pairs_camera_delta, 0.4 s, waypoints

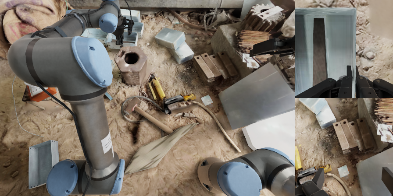R 367 -138 425, 1 -9 100, 100 0 -1, 87. L -167 -342 897, 2 40 92, -8 91 -40, 4. Camera 761, -2 -40 -92

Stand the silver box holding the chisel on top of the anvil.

L: position x=+4 y=-31 z=-120 rotation rx=+0.0 ry=+0.0 rz=-0.1 grip=-4
